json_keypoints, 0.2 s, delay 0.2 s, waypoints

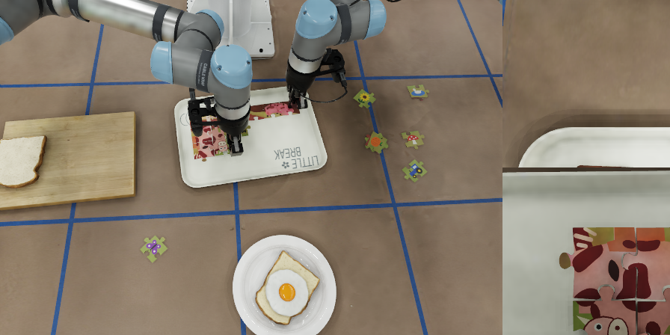R 419 -13 16, -1 -1 -100, -99 -11 1, 45. L 303 163 17, 0 0 -100, 99 11 0, 0. Camera 852 -40 828, -41 8 -91, 8 100 5
{"right": {"points": [419.4, -11.7, 136.3, 450.9, -9.0, 16.1, 386.6, -16.2, 16.5]}, "left": {"points": [302.8, 163.2, 137.2, 312.7, 164.1, 17.2, 292.8, 161.8, 17.2]}}

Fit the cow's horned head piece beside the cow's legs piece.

{"right": {"points": [418.5, -11.2, 136.5, 445.6, -8.9, 16.4, 391.2, -14.9, 16.5]}, "left": {"points": [303.0, 165.6, 136.3, 312.9, 166.4, 16.3, 293.0, 164.4, 16.3]}}
